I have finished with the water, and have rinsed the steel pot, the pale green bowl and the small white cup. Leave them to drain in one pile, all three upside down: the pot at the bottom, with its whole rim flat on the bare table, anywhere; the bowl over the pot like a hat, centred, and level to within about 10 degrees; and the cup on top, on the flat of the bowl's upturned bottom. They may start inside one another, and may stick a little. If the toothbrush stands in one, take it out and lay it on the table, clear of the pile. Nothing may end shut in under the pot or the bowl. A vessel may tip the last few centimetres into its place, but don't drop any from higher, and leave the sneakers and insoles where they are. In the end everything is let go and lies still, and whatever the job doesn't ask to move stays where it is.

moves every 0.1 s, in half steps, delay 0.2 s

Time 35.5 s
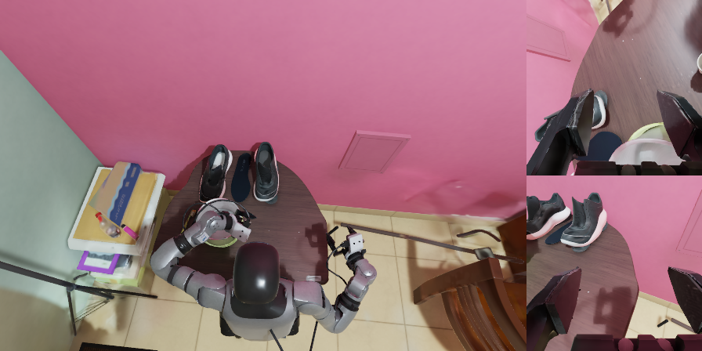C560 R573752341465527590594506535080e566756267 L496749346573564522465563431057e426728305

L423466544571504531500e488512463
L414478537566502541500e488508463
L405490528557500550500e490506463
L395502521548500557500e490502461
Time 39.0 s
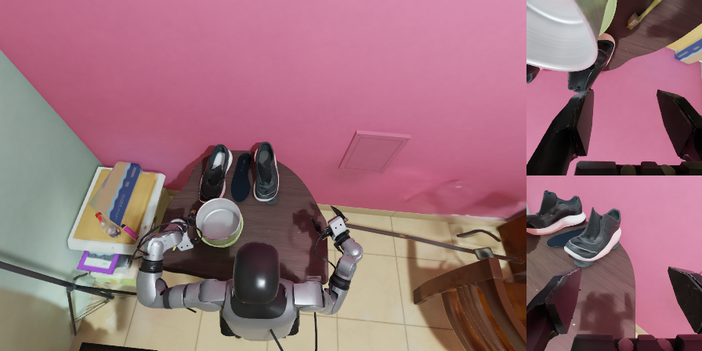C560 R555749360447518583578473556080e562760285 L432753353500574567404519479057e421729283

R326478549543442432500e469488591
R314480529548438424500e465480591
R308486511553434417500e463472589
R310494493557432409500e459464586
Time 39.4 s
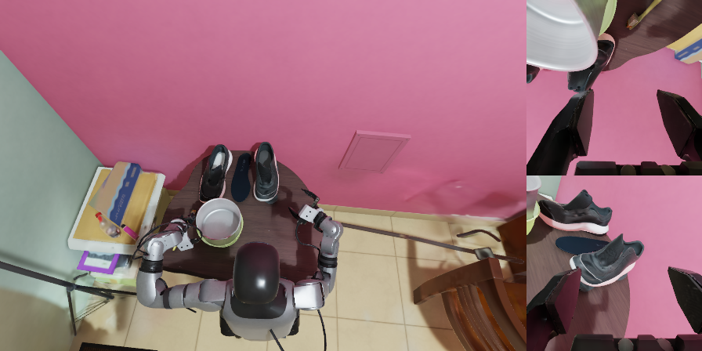C560 R527744371429522567540434564080e558758300 L432753353500574567404519479057e421729283

R321508478562432404500e458456580
R340520468566436400500e454452572
R363532464571438399500e455448564
R389538467571442399500e454446558
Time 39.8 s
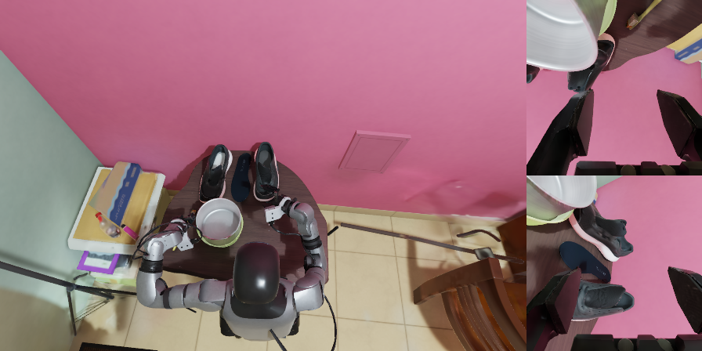C560 R501742370423540551482411543080e552752313 L432753353500574567404519479057e421729283

R416542475570448401500e457444550
R441540486568456404500e458444542
R464534496565462410500e463448532
R481526506560468420500e465452527
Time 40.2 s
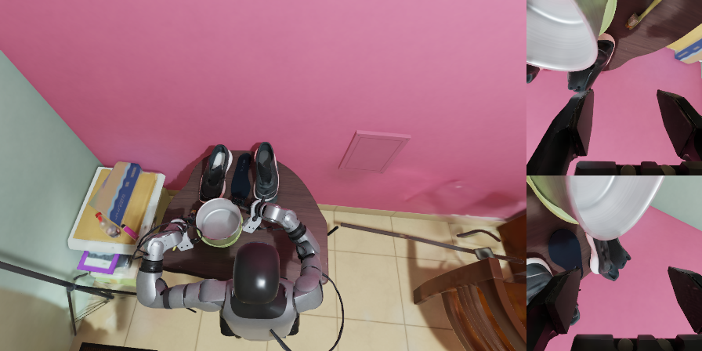C560 R481748365440564548422439485080e544742323 L432753353500574567404519479057e421729283

R493516513553476431500e470458519
R498506518546482442500e474464515
R498498516536488457500e479470510
R499494514525492474500e485480507
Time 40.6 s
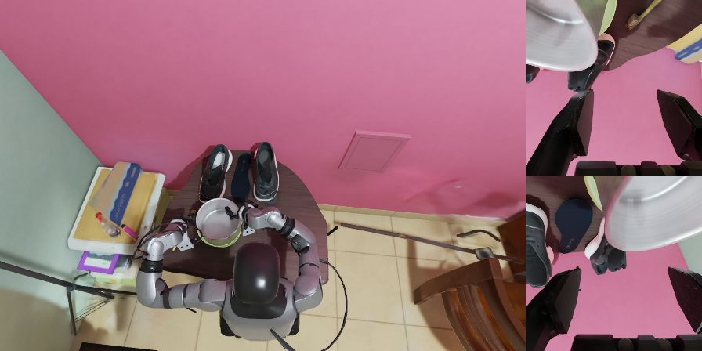C560 R479752365458569559411480460080e540736327 L432753353500574567404519479057e421729283

R497490508513496487500e492488503
R495486506508498497500
R494484503
R493482505
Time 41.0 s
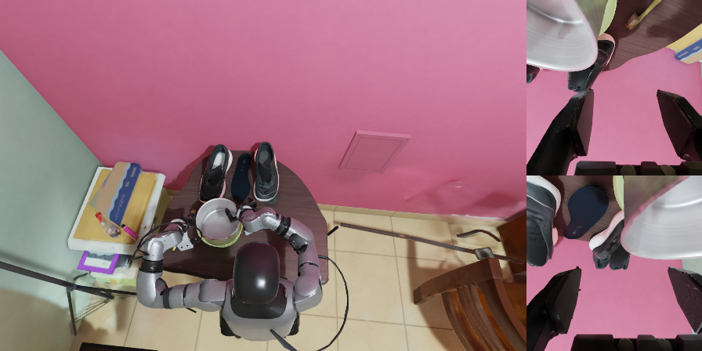C560 R480753367466568565411500454080e538733328 L432753353500574567404519479057e421729283

R494484503
R496486504
R498490504
R498494502
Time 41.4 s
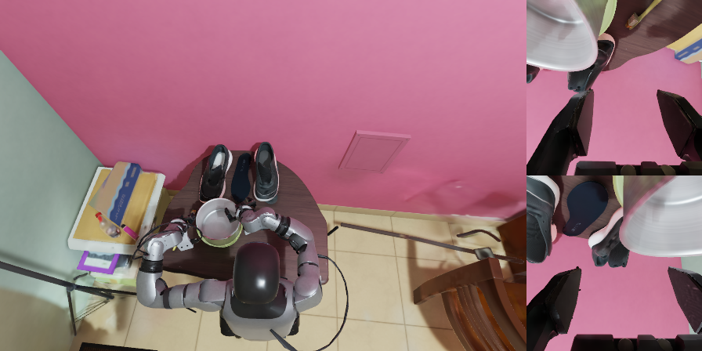C560 R480752367466567566412501453080e537733328 L432753353500574567404519479057e421729283

hold
hold
hold
R498510502498500500460 L496510498502502496481
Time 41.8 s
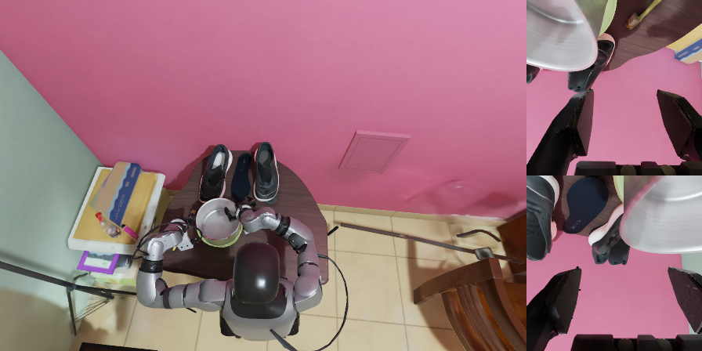C560 R479751367465566567411501454080e537732329 L432753353500574567404519479057e421730283

R498520504498500500460 L494522497507504491481
R498530504500500500472 L488530495511504487489
R500534504500502498491 L486530495511504489500
R500524502 L488518497507504495500
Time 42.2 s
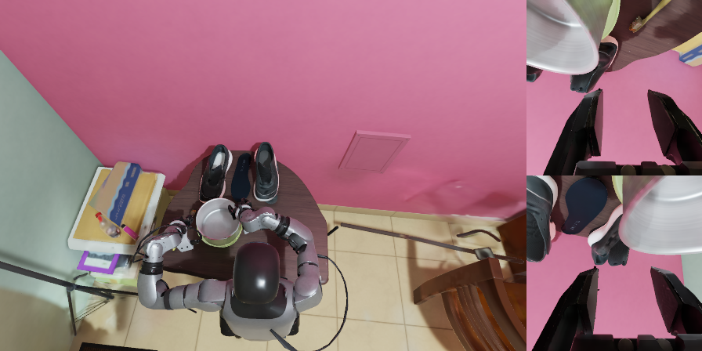C560 R479753368465566567411500454044e537733328 L433756353504572569405524481040e421733282

R498520502 L490516497507504495500
R500522502 L492516497509504493500
R500524502 L492520497509504491500
R500524502 L492518497507504493500
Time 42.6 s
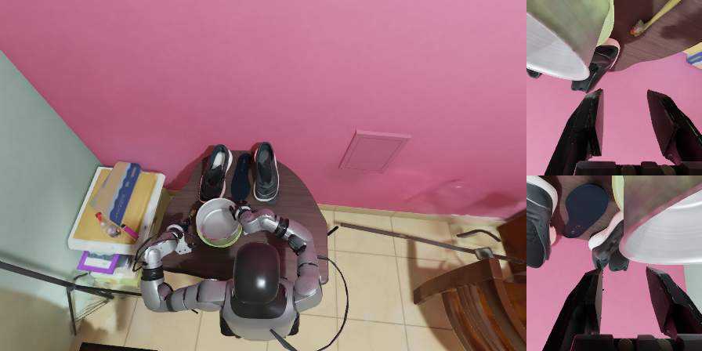C560 R479756368466566567411501454039e537735328 L431760352510568572406530484039e423740280

R498522502 L492518497507504495500
R498520500 L492518497505502494500e504508482
R500516500 L494512497504502496500e500498482
R500514500 L498508500506502497500
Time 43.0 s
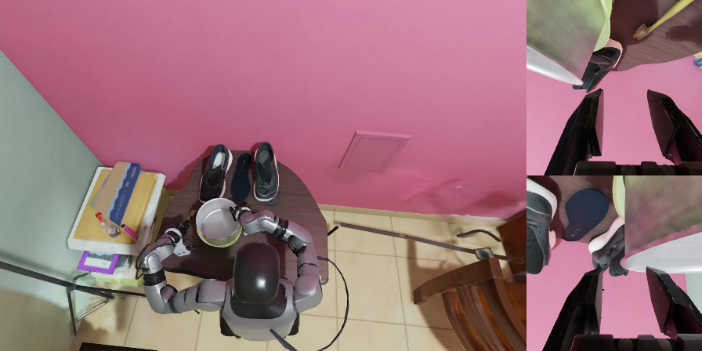C560 R479760369466566567411501454039e537736327 L430763352515564575408536487039e425746279

R500514500 L502508502507504495500
R500516500 L500512500505502494500
R498514498 L498510498504502496500
R498514500 L496510498503502494500
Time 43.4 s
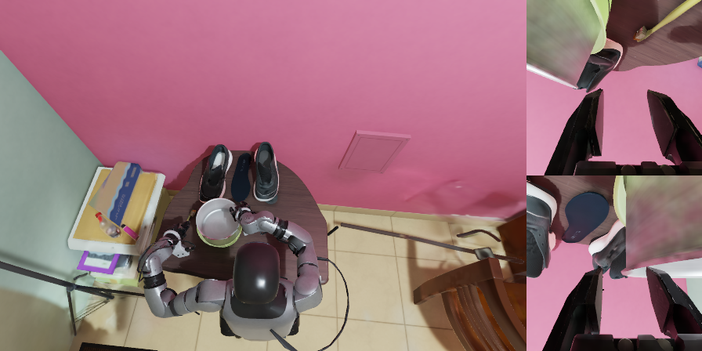C560 R479761369466566567411501455039e537737327 L429765352517562577409539489039e426746277

R498514500 L496510498
R500514500 L498510498502502496500
R500512498 L498510498504502496500
R500512498 L498512498505502494500
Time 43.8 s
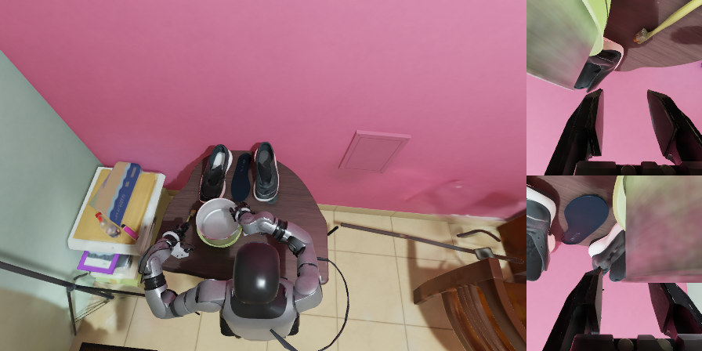C560 R478763370466566567411501455039e537738326 L429766351520560578410542491039e427747276

R500512498 L498510498
R498514500 L498512498502500496500
R498514500 L500512498502502496500
R498514500 L500512498503502494500e498492484
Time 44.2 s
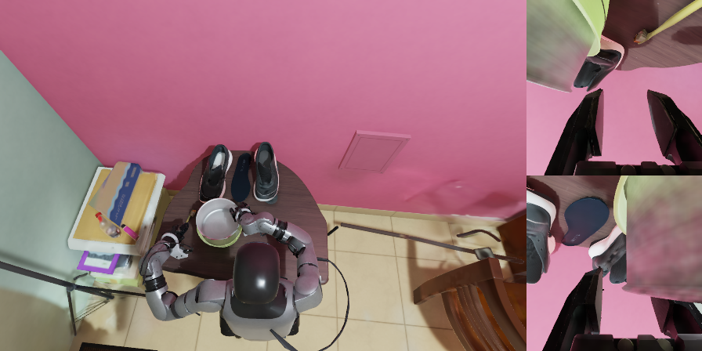C560 R478764370466566567411501455039e537738326 L428768351522557579410544493039e427748274

R500510498 L500510498e495488485
R500508498 L502504500
R500506496 L508498503
R500506496 L506500501
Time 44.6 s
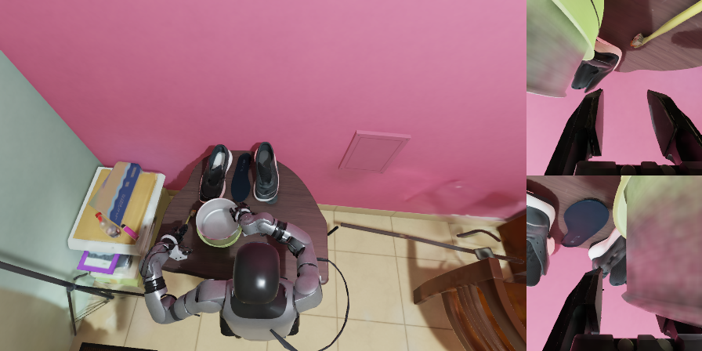C560 R478766370466566567411501455039e537739326 L427770351522556579411545493039e427747273

R500504498 L506500501
R500504498 L506500499
R500504498 L504500498
hold
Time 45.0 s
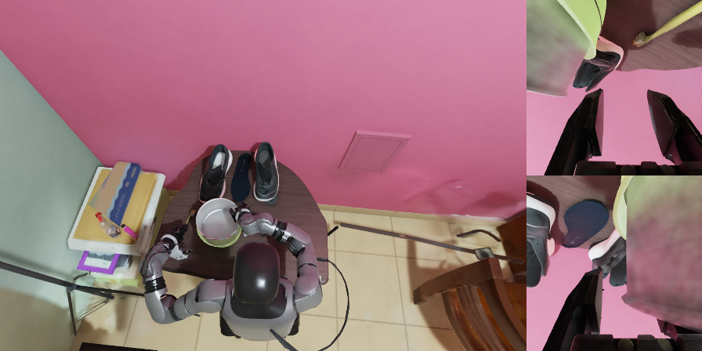C560 R478766370466566567411501455039e537739326 L428769351523556580412546494039e427747272

R498502498500498500462
R498500498500498500462
R498500498500498500476
R506500505500504500494
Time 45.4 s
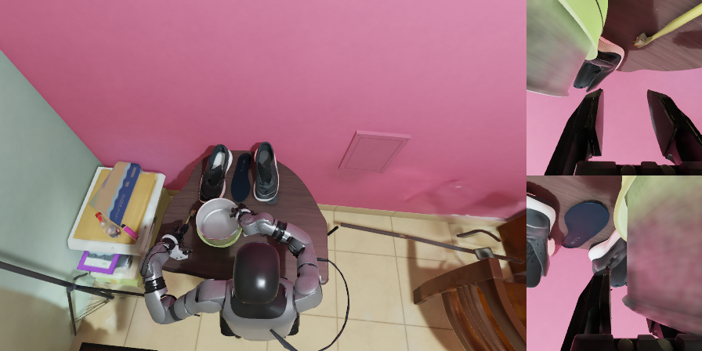C560 R478766369465566567412500453016e537739326 L428770351523556580412546494039e427747272

R506500505500502500494
R506500505500502500494
R506500503
R506500503
R504500502
hold
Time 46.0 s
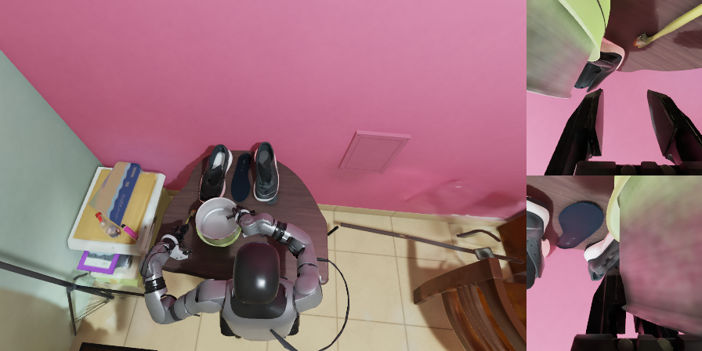C560 R477766369464566566412499453008e537739326 L428770351524556580412546494039e427747272

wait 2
R502490502
R502480502
R500462500
R494448497
R486456497
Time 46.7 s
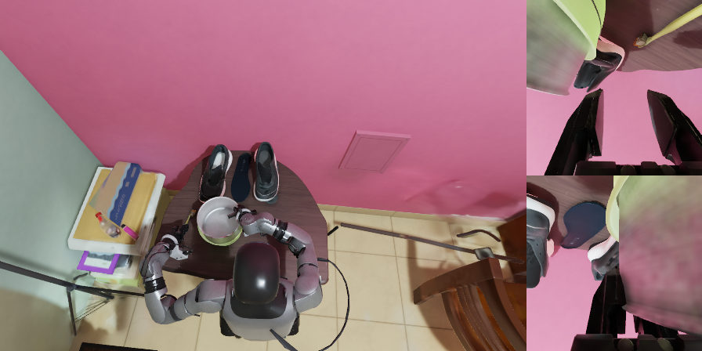C560 R479765370467567567411501454008e537738326 L428770351524556580412546494039e427747272

R477466494501494510494
R473476491501494510494
R475478491501494510494
R475478493501494510494
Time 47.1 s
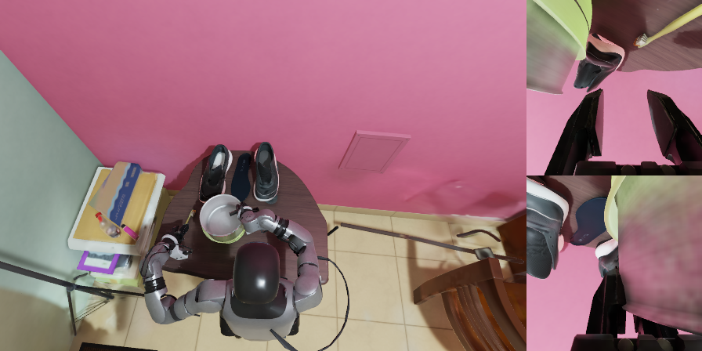C560 R482762371471568567410505456008e537736327 L428770351524556580412546494039e427747272

R475478493501494510494
R479482494501496508494
R486488497501498506494
R494494499
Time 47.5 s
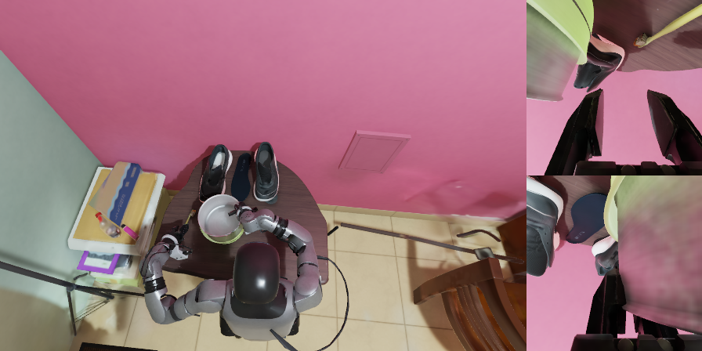C560 R479760370468567567411503454008e537736327 L428770351524556580412546494039e427747272

hold
hold
hold
hold
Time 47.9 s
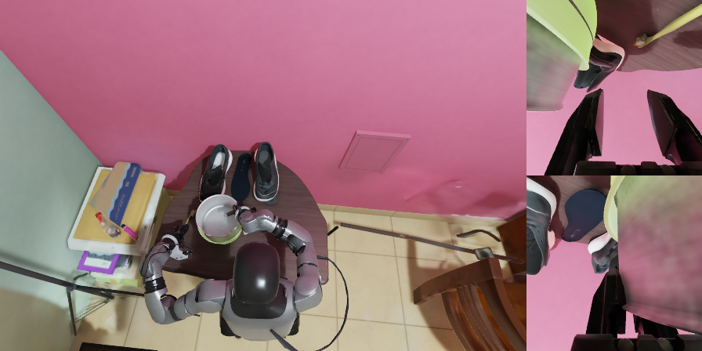C560 R478760370466566567411501454008e536736327 L428770351524556580412546494039e427747272

L512500497502504502500
L525500494504508504500
L531498493505512507500
L529498495505512509500
L527500495505510509500
L525500494505510507500e498488484
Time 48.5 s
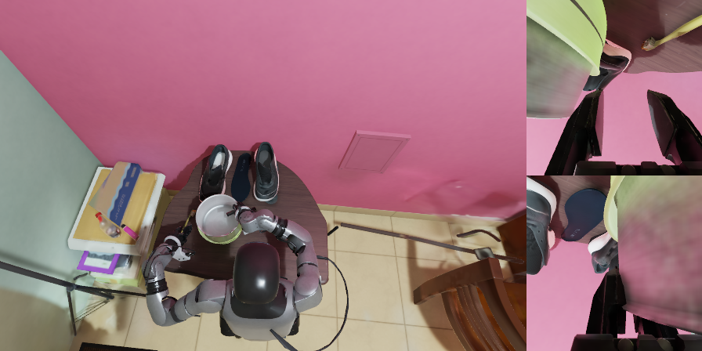C560 R478760370466566567411501454008e536736327 L432769350526554580411545499039e428747271

L523502494503508506500e496484483
L520500498504508504500
L520500504504508502500
L512508503504506504500
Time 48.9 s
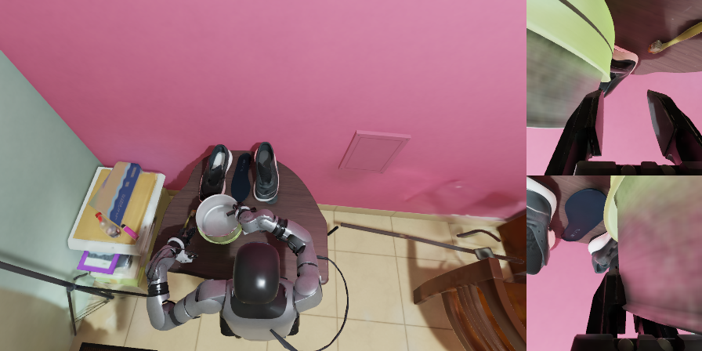C560 R478760370466566567411501454008e536736327 L435770348528554579409541504039e428746268

L508514503501506506500
L508512505504506504500e494488497
L508510503502504504500e492482497
L504508504
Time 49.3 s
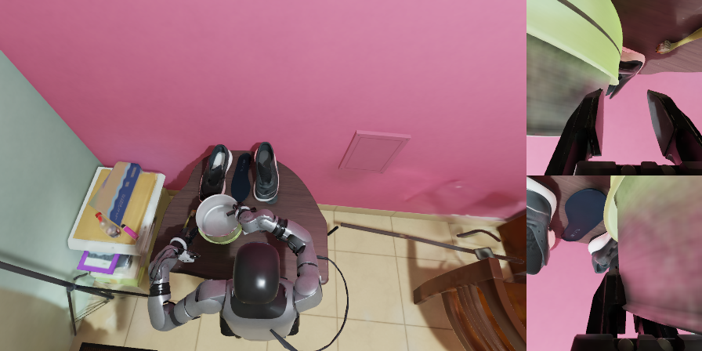C560 R478760370466566567411501454008e536736327 L438770349531552579409540509039e428746268

L502508504
L502512502
L498512502
L498512502e492484499
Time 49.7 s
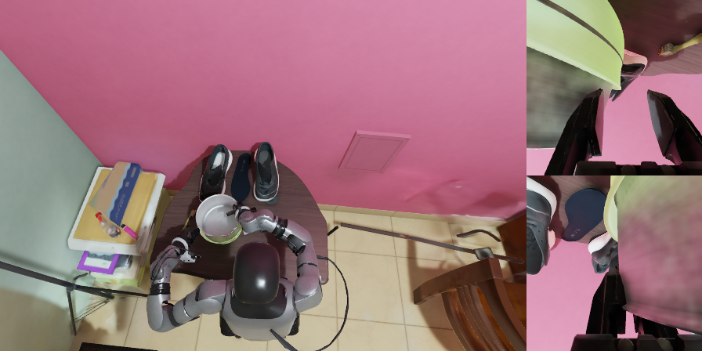C560 R478760370466566567411501454008e536736327 L439772349531552579408539511039e427744267

L498510502e490478499
L502508502
L502508504
L500510502
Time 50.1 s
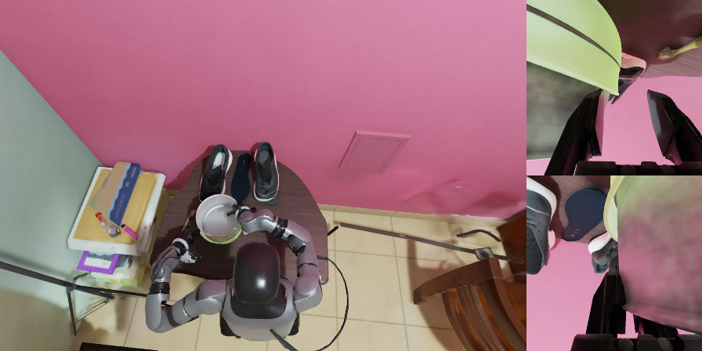C560 R478760370466566567411501454008e536736327 L439774349531553579408538511039e426742267

L500512502
L498512502e494488501
L498510502e492482501
L498508500
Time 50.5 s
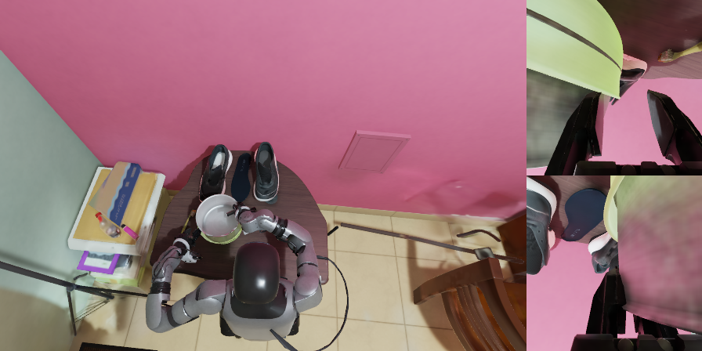C560 R478760370466566567411501454008e536736327 L440775349531552579408539511039e426742267

L498506500
hold
hold
hold
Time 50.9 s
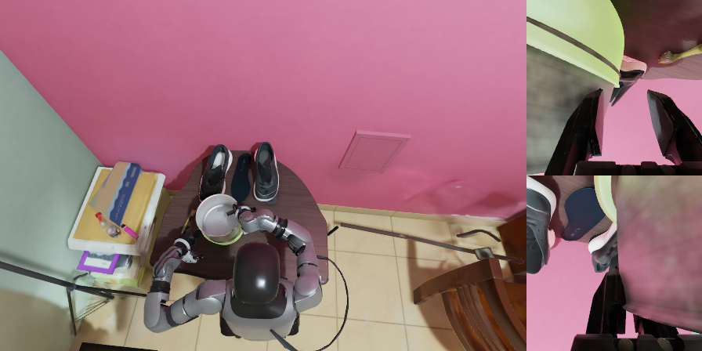C560 R478759370466566567411501454008e537736327 L440776349531552580408538511039e425740267

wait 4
R512484499500504516494
R522466500501508532494
R528454503501512546494
R522450502503512551494
R518456500501508552494
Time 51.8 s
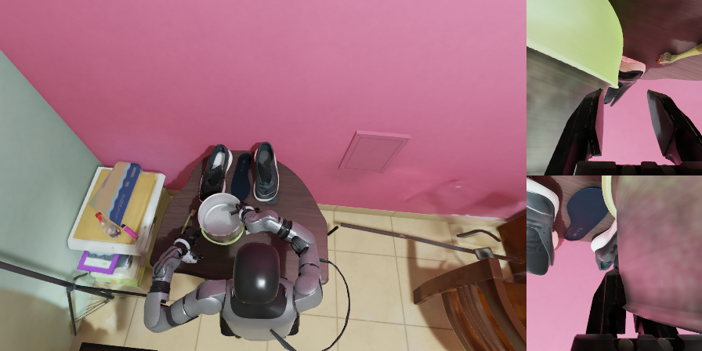C560 R482757370461561569410490458008e542739325 L439776349531552579408538510039e425740267

R518458500501506552494
R518460500499506552494
R516462498499506552494
R513466495495502552494
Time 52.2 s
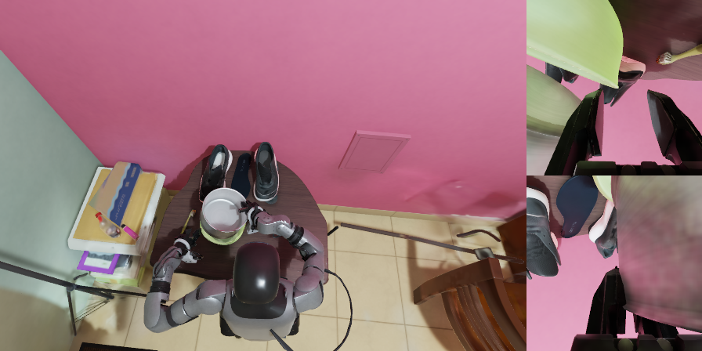C560 R486753370450551570414466463008e549744321 L439776349531552580408538510039e425740267

R513470495493502552494
R513474493491500553494
R511476489491498553494
R509478489489496553494
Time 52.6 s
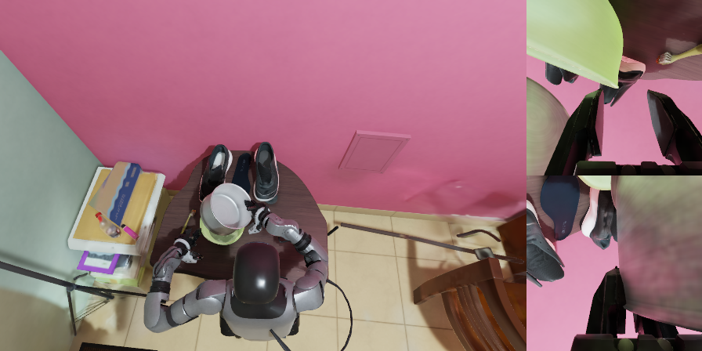C560 R489750369440539570425442468008e553750315 L439776349531552580408538510039e425740267

R509480487487496553494
R508484485485494553494
R508488485485492551494
R504488482483490551494
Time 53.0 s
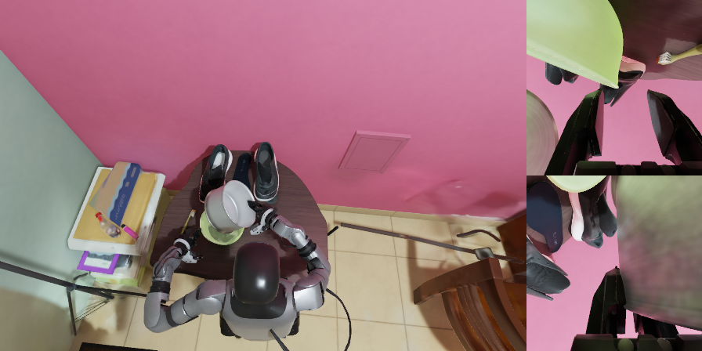C560 R492749368431526568444421474008e556755308 L439776349531552579408538510039e425740267

R504492480479490550494
R504496478477488550494
R504496476477486550494
R503500474477486548494
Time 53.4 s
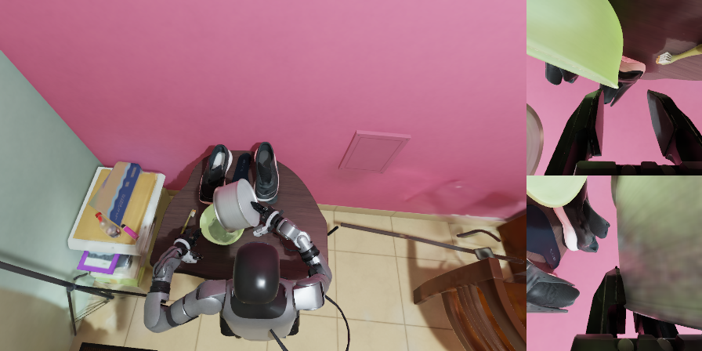C560 R495749366424514564468407483008e557758303 L439776349531552579408538510039e425740267

R501500472475484548494
R501502470473484548494
R501502468473482548494
R503504468471482547494
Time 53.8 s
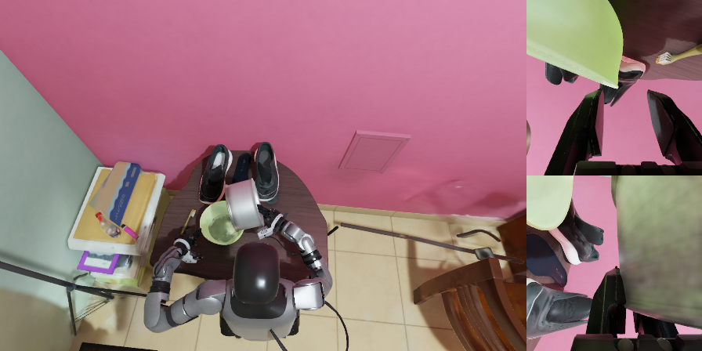C560 R497751364420503560492400496008e558759299 L439776349531552579408538510039e425740267

R501504466471482547494
R503506466469482547494
R502506464469480545494
R504506462467480545494
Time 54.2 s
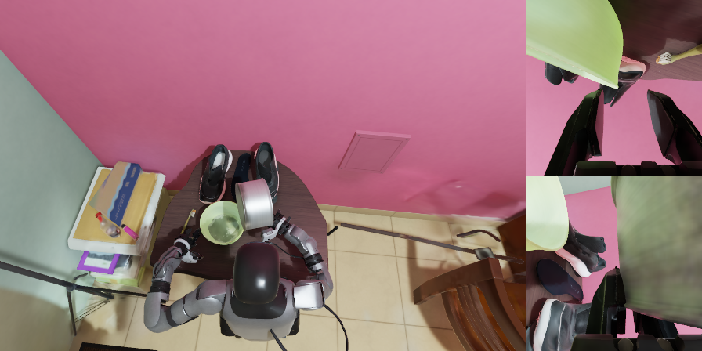C560 R500754361417493556518403516008e558761295 L439776349531552579408538510039e425740267

R504508460467480545494
R504510458465480543494
R504512458466480541494
R506514458464480541494
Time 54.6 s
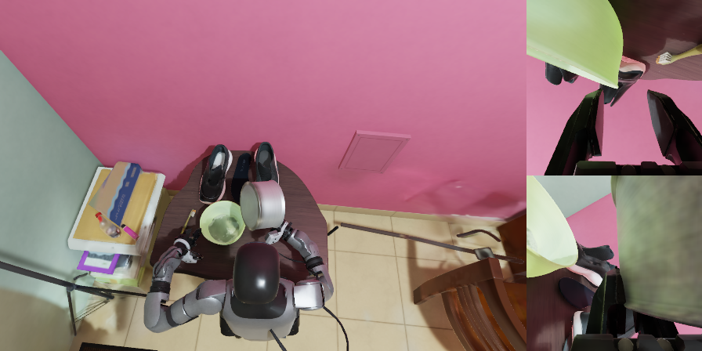C560 R502757358416487553535412533008e558761293 L439776349531552579408538510039e425740267

R506514456464482541494
R508516457462484538494
R508516459462484538494
R510516459462484536494
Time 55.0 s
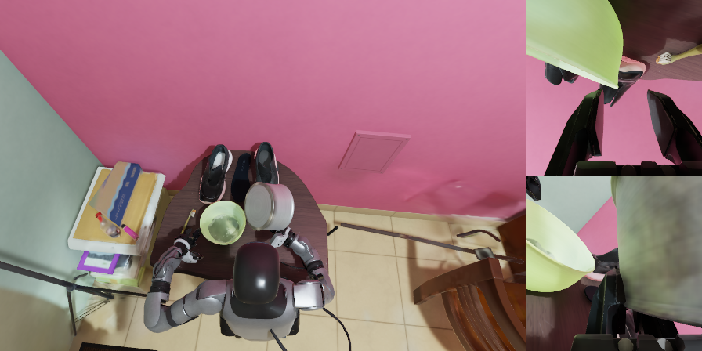C560 R504761354416482552548430553008e559762290 L439776349531552579408538510039e425740267

R510516459462486536494
R512516459462488534494
R510518461462490534494
R510520463463490532494
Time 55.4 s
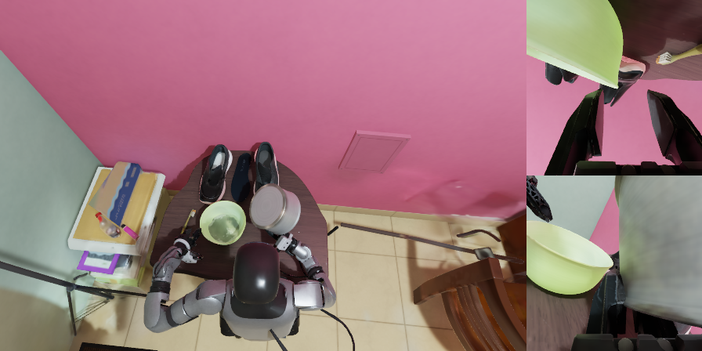C560 R507766349417481553555455570007e560762287 L439776349531552579408538510039e425740267

R510522465461492532494
R509522469459494530494
R507522471461496530494
R501506474476496522494
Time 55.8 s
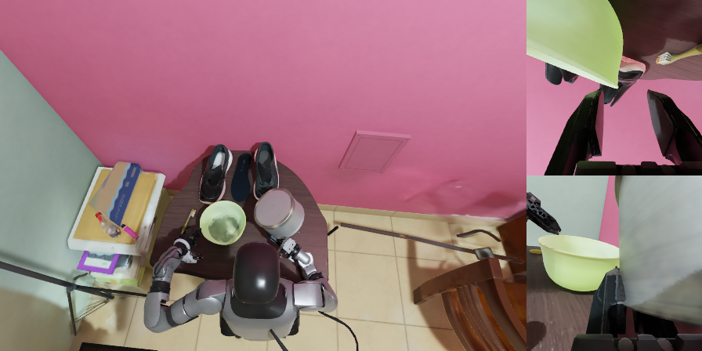C560 R509772346419481556559483579007e560762283 L439776349531552579408538510039e425740267

R498504478480498520494
R496502476482496520494
R496506478478498520494
R494502479486498517494
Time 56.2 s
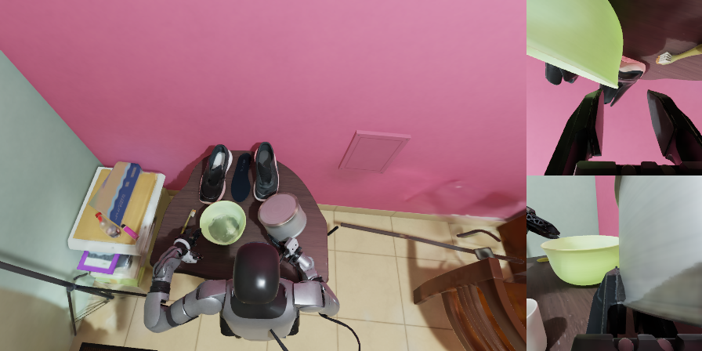C560 R512776344422484561561505579007e561761280 L439776349531552579408538510039e425740267

R492500479488496515494
R494500481486498517494
R494508479482498516494
R494506479484498516494
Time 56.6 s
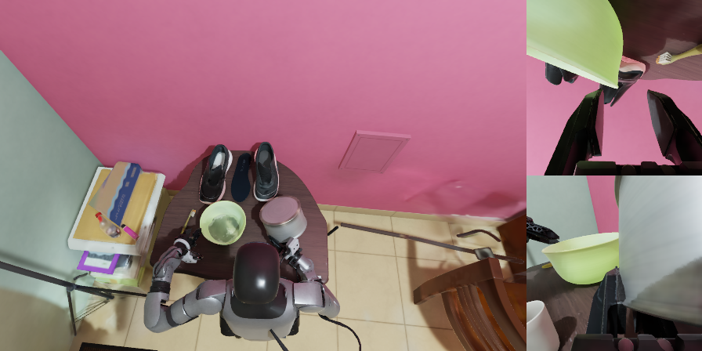C560 R512778344425487564561520576007e561761279 L439776349531552579408538510039e425740267

R492498481493498513494
R490494481497496510494
R490494481499496506494
R490496479500496504494
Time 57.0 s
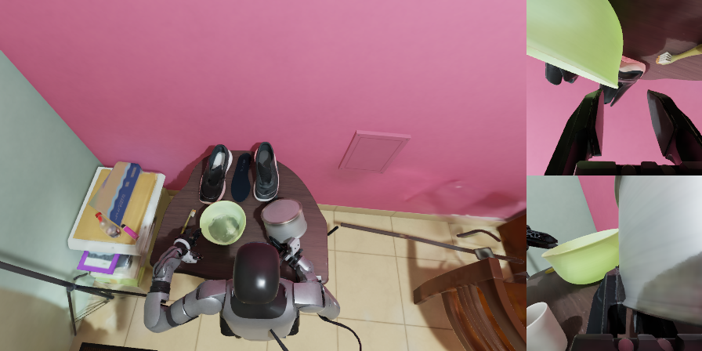C560 R513779344426487566561529574007e561761278 L439776349531552579408538510039e425740267

R490496479502496504494
R490498479502496504494
R492498483
R495498489
